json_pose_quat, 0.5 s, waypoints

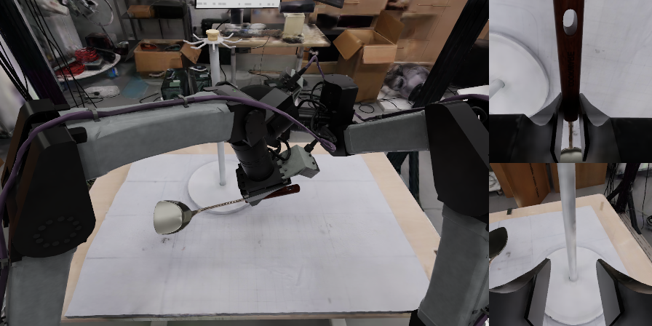R 436 -36 220, 22 98 -3, 97 -22 -6, 51. L 289 -37 133, 14 -31 -94, -99 -13 -10, 16. Camera -74 -1 570, 74 -2 -67, -2 -100 1
{"right": {"position": [0.436, -0.036, 0.220], "rotation": [0.453, -0.572, -0.431, -0.531], "gripper": 0.051}, "left": {"position": [0.289, -0.037, 0.133], "rotation": [0.073, 0.735, -0.656, 0.157], "gripper": 0.016}}

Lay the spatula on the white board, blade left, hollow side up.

{"right": {"position": [0.420, -0.079, 0.234], "rotation": [0.450, -0.558, -0.438, -0.543], "gripper": 0.052}, "left": {"position": [0.280, -0.031, 0.029], "rotation": [0.073, 0.708, -0.702, 0.021], "gripper": 0.000}}
